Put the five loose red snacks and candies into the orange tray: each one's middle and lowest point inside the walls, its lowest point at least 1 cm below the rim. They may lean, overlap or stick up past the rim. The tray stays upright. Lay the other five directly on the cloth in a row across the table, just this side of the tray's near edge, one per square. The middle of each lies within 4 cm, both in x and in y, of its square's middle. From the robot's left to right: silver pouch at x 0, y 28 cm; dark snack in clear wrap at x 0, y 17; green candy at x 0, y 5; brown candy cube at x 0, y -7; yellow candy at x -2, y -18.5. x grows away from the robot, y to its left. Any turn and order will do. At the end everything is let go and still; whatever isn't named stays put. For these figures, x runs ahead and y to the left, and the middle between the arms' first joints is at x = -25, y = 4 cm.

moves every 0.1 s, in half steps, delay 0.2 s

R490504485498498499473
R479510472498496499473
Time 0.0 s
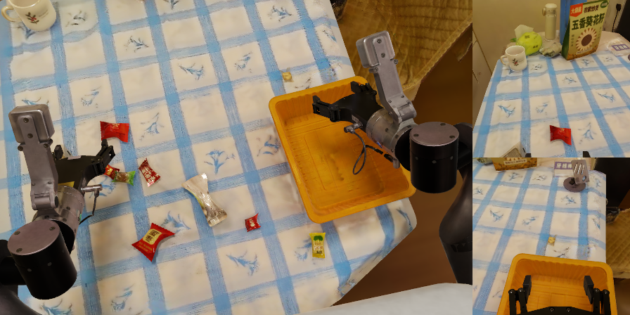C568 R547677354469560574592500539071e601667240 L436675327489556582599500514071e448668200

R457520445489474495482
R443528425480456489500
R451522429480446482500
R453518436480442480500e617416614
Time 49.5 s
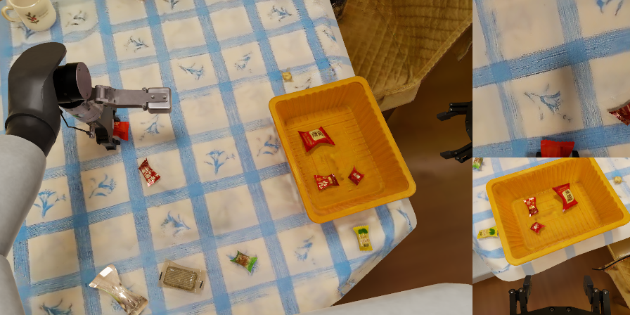C568 R596683335436577506509500600070e647599260 L437715353508599515506514401042e433617271

L500502500498500499494
L500500500500498500504
hold
L501486498
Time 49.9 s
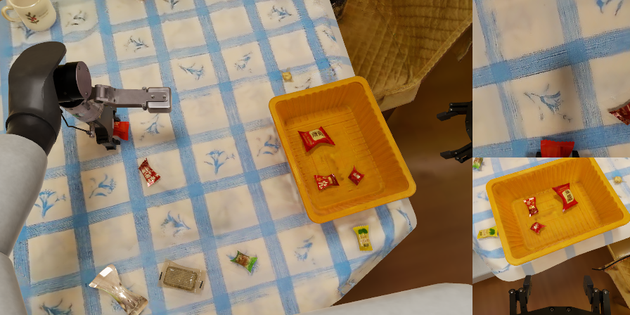C568 R596683335436577506509500600070e647599260 L437716353508599514506514401042e433617271

L501470498
L510430501
L520400501501500496500
L556392498502498492500
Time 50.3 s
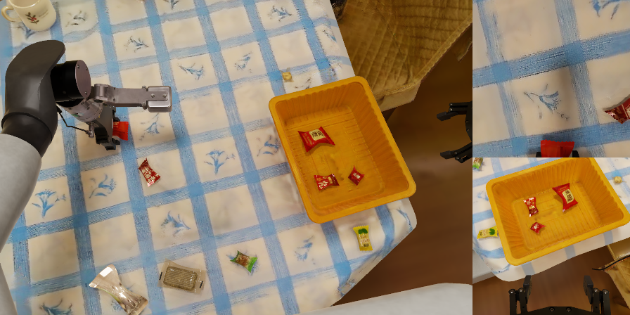C568 R596683335436577506509500600070e647599260 L438712352507599514507513401042e430614270

L587398492503496490500
L618426484503496488500
L627448482504494486500
L634472478502496486500
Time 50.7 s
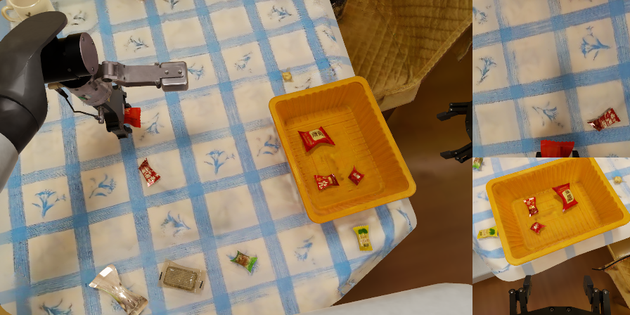C568 R596683335436577506509500600070e647599260 L454692349513598515512514402042e424604268

L636482478502496486500
L641492475502496486500
L641496475502496486500e529542516
L643498474502494486500e535550517
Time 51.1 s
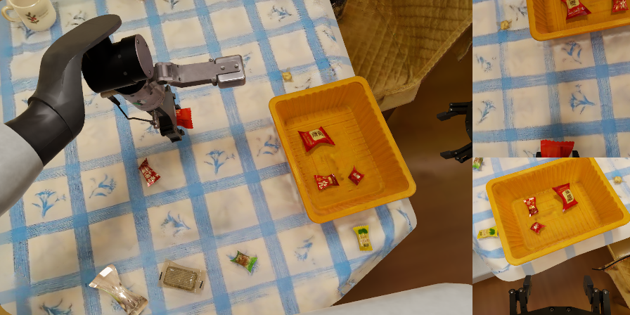C568 R596683335436577506509500600070e647599260 L478688345520597517518514403042e425604268

L646498472502494484500
L644500472502496484500
L642504473502496484500
L642516471500496485500
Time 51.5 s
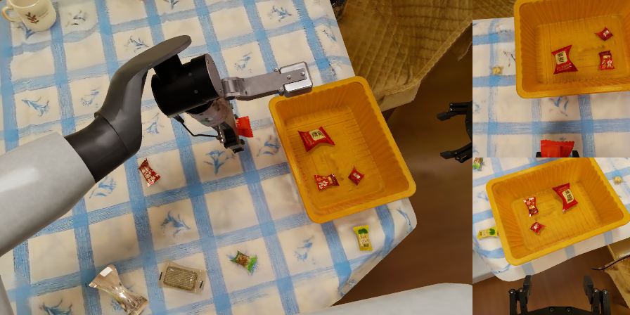C568 R596683335436577506509500600070e647599260 L506688340527594521524514404042e433613272

L642524471500494485500
L622546476501494488500
L603564478498498491500
L561572487
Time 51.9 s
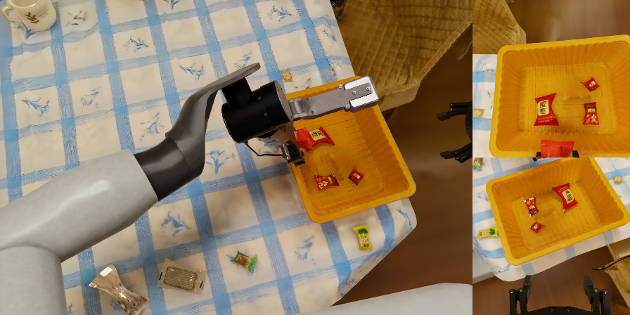C568 R596683335436577506509500600070e647599260 L533692335534591524530514406042e445625274

L531568494499498498500
L506552500
L505534497
L503516503501500498515e503492505
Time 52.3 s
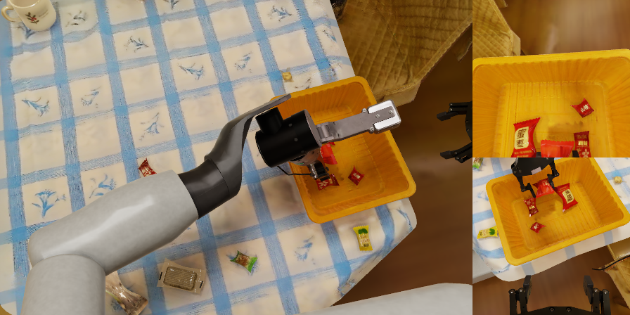C568 R596683335436577506509500600070e647599260 L544705333536590524531513406042e455634273

L501508502500500500515e500488506
L496500507502500501511
L500498506
L501498504
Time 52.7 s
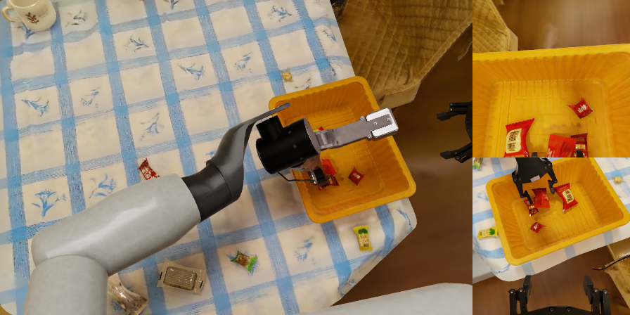C568 R596683335436577506509500600070e647599260 L544709332537590524531513406055e456634273

L501498504
L501500504
hold
hold
hold
